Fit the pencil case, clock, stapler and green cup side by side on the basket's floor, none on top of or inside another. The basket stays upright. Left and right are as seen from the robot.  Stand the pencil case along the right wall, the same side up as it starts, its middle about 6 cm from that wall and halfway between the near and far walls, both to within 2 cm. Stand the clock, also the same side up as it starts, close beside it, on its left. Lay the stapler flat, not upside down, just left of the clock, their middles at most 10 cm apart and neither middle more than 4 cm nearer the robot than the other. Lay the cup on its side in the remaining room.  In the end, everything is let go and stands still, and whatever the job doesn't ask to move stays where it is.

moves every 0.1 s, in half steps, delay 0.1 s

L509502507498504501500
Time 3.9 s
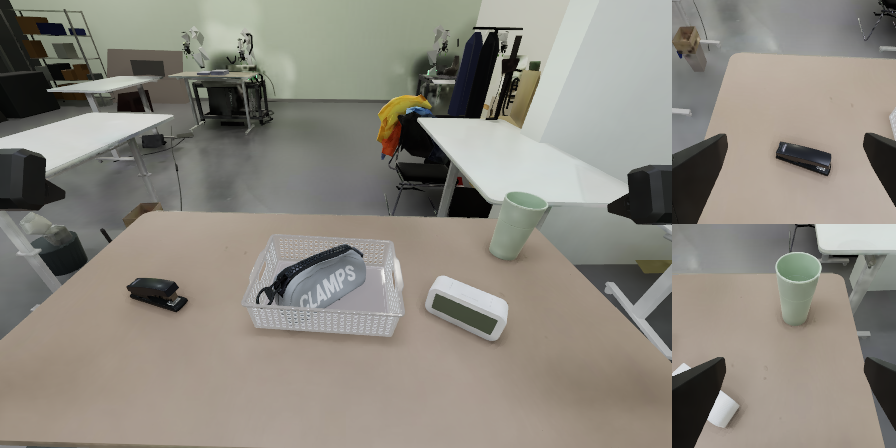C534 R608547333500565576600501499086 L401543333499562579600497504087

L532510523494514501500
L567522541488526503500
L600534554481538504500
L632548561477548504500
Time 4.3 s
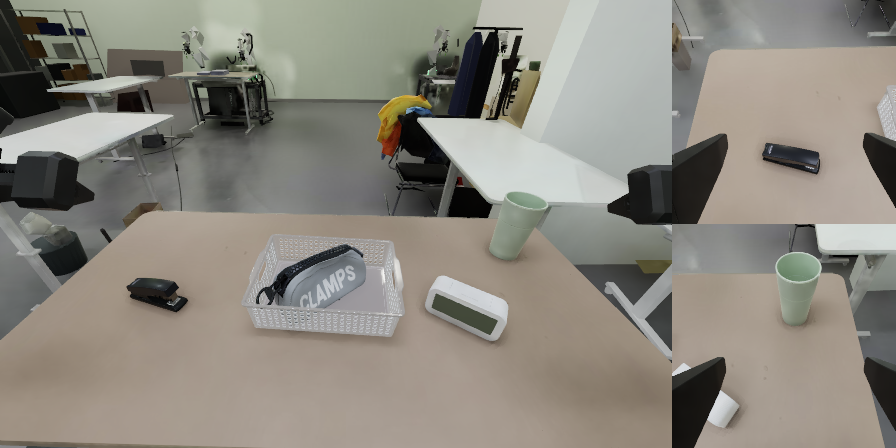C534 R608547333500565576600501499086 L410547339507567574600498492087

L656564558474554507500
L675576546475558508500
L684588527475560508500
L683594509475558508500
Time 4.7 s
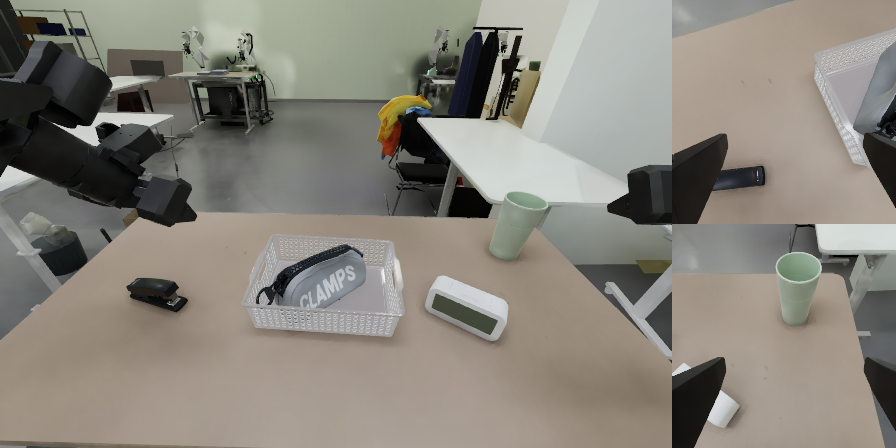C534 R608547333500565576600501499086 L442561350528580554590498456087

L670592491477552509500
L644586479482544509500
L607568476487534505500
L564540482492520502500
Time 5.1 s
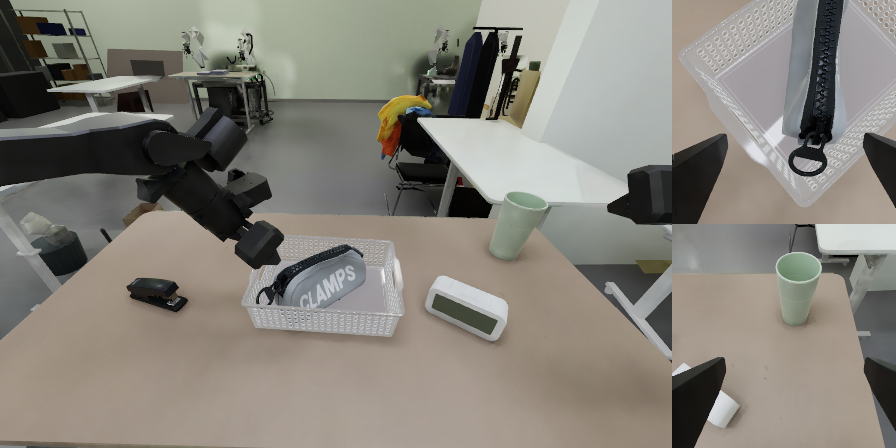C534 R608547333500565576600501499086 L473580347538588529570493429087

L525514494498508501500
L504500500
hold
hold
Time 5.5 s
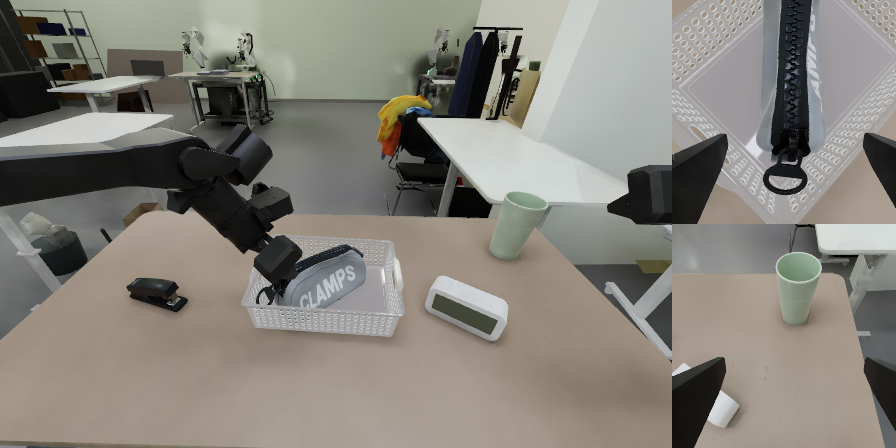C534 R608547333500565576600501499086 L479584346539589524566492425087

hold
R500502504500504504500 L505502504502500496500
R500502507501506509500 L509508507505500492500
R501504513502512515500 L514516508509502488500
R501506518501516518500 L517520506511502484500
R500506516501514518500 L516520507512502486500
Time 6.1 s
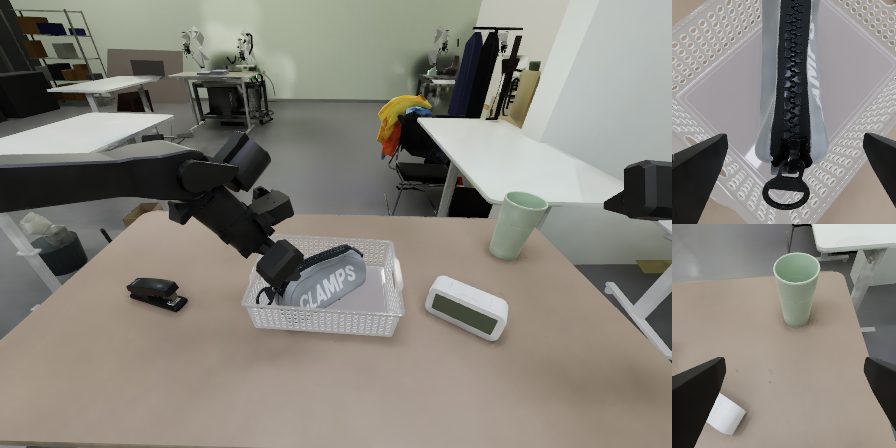C534 R608548335500564577599508493086 L481586347544585528565492424087

R500506516503514517500 L515520505511502487500
R500506516504516519500 L516522504509502488500
R501508518502516520500 L516522504508502490500
R500506516501514518500 L513522506506500494500
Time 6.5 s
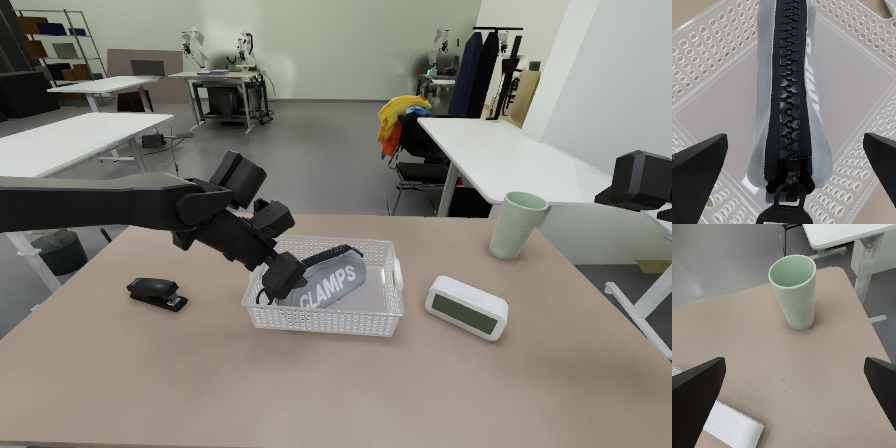C534 R608549338500563578596521482086 L483591348551579534563492423087

R500506516501514518500 L514522508
R502506515501514518500 L516526507
R502504511501510513500 L513520506
R501506513502512515500 L511518507
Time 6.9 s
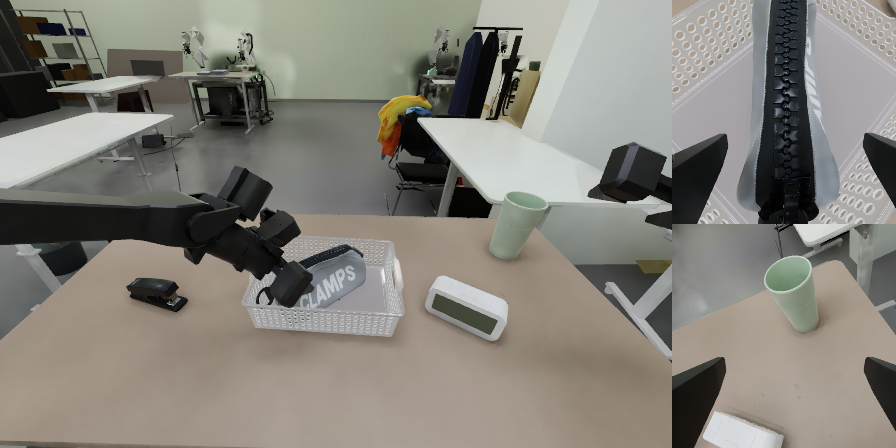C534 R608551341501562578591533473086 L486595349553577535563492423087

R501508518503516521500 L513520511501500497500
R500508516503516521500 L512520509
R501508518502518522500 L510514505
R502510522502520527500 L509510504
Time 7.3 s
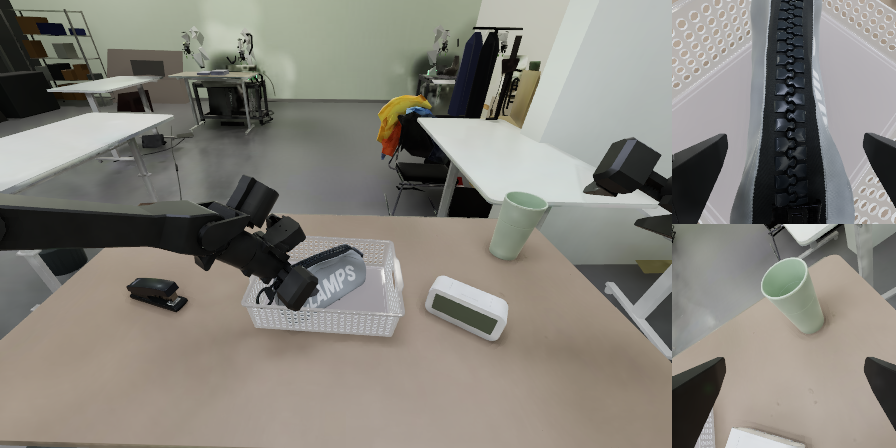C534 R609552344501561579583544465086 L488599351554577536563492423087

R501512525502522531500 L505504504500500500460
R502512522504522530500 L503502501500502500460
R502514522504522530500 L503500501500502500460
R502514522502524531500 L500500500500500500475
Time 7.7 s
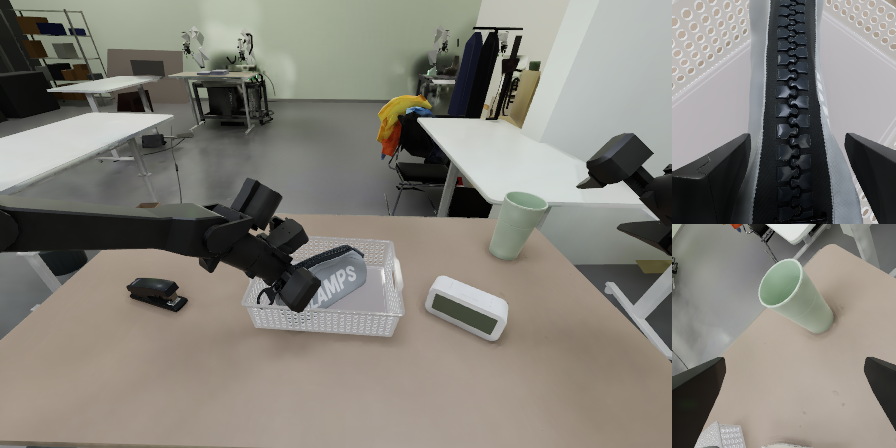C534 R609555349501560580566560455086 L489600351554577535563492423057

R502514522502524531500 L500500500500500500475
R502514522504522530500 L500500500500500500475
R503514524505522532500 L503490501
R502516522503522533500 L503480501
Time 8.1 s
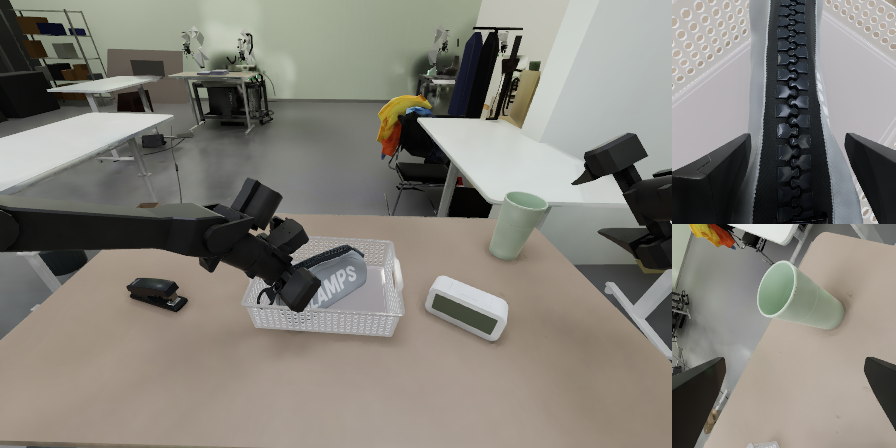C534 R609558353501558582544573448086 L489600351554577535563491423057

R501512518503520528500 L509474499500492500490
R500510516503516524500 L513472502500486500490
R501510513502514520500 L513474502500486500490
R502510515502514522500 L519480500499480498490
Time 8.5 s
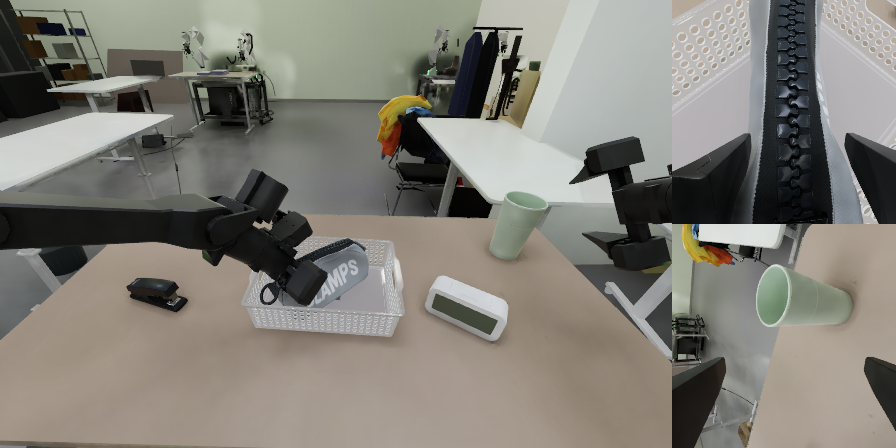C534 R609560357502556583522580445086 L491596351551577538567491426057

R502512515503516524500 L523486500498472497490
R503510512502514520500 L522490501498474497490
R500510512502514520500 L522494498498476497490
R501510513503514524500 L525496499498472497490
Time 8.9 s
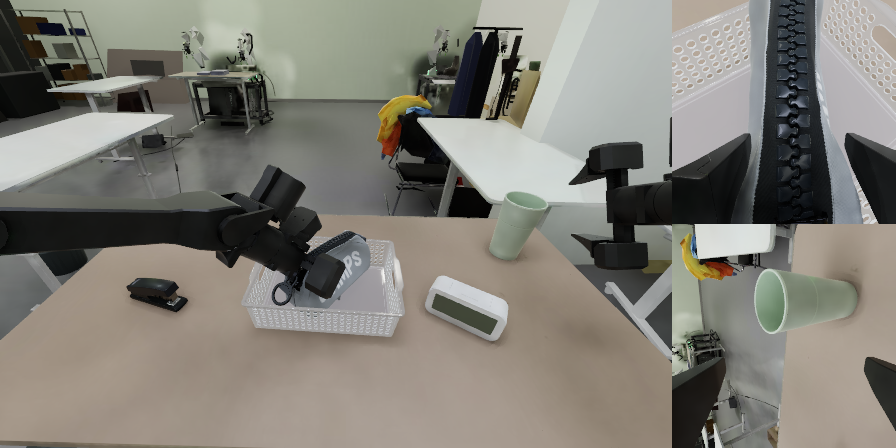C534 R609563360502555583504583445086 L495593351546577545578490438057

R501510513503512521500 L522494498498474497490
R503510512502514520500 L523498496498474497490
R503510512501514521500 L524498497498472497490
R500510512502514522500 L523498496498472497490
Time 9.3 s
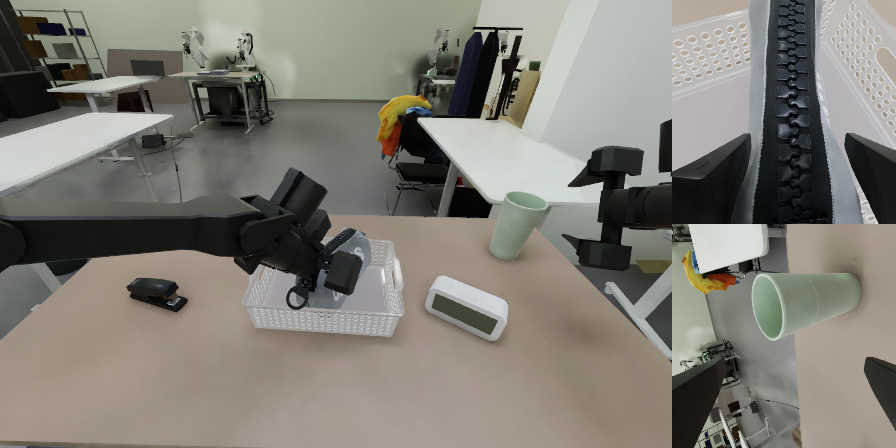C534 R609565362502554584487583446086 L500593351538577552588488453056

R502508511502512520500 L525498494500476496490
R502510511502512520500 L525502499498476497490
R502510511502512520500 L528500497498476497490
R500508507502508515500 L520500498499482498490
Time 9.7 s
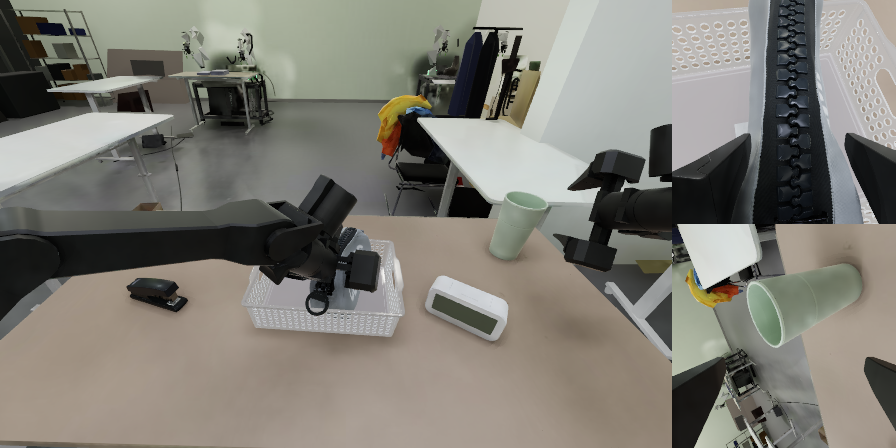C534 R610567365502554584471581449086 L505593350530576557594486470056

R500506507501508513500 L520502498501484497490
R501508509502510515500 L524504497499482498490
R503510510502512520500 L527504495499480498490
R502508508502510515500 L523500496499484498490
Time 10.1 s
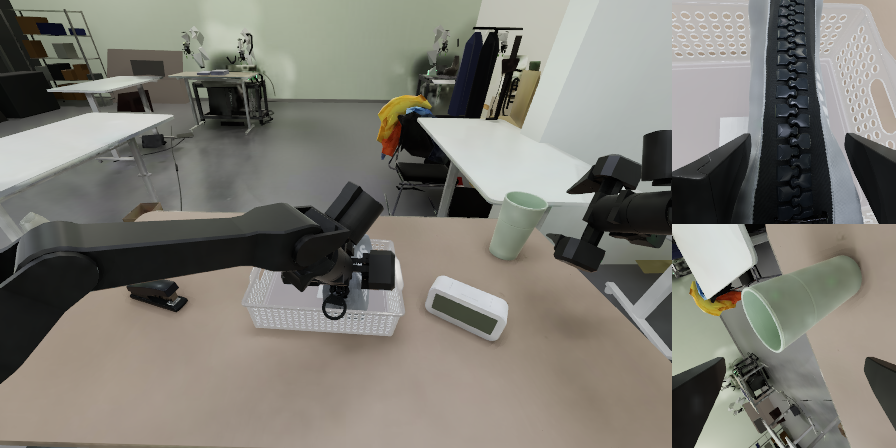C534 R610569366502553585459578453086 L510594349523576560597485482056

R502506508502510515500 L522504498501488497490
R501508509502512520500 L524508497501488497490
R501510509503512521500 L527510495501488497490
R501508506501508513500 L519506496500492500490
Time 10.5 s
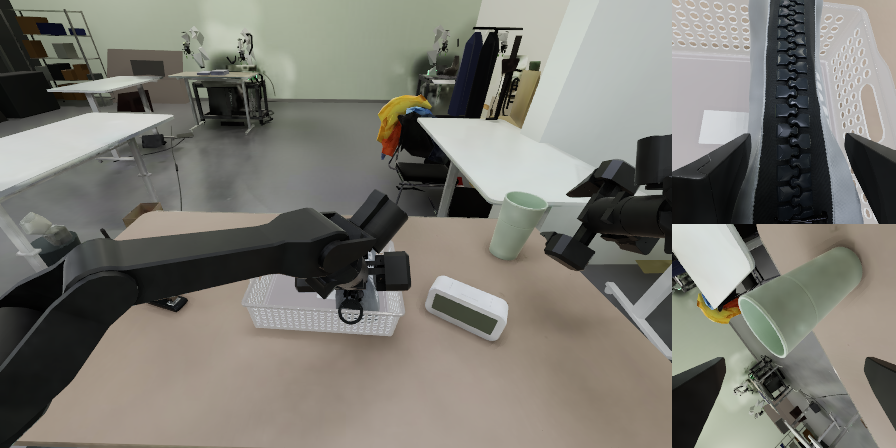C534 R610570368502552586446573458086 L515595348519576563598483491056

R502508508501510518500 L513510499
R503514512504516526500 L512518500500496500490
R502518515503520533500 L509514499
R504518514503520533500 L504508500
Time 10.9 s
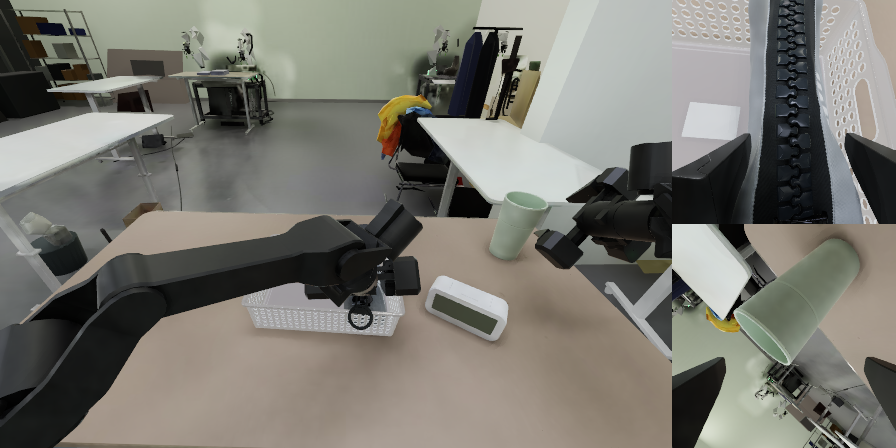C534 R611573370503551586432564465086 L517598348517576563598484494056

R504518514503520533500 L500504500500500500531
R503516512504520535500 L498502501500500500531
R503518512503518533500 L500500500500500500527
R503518512503518533500 L498500501500500500505
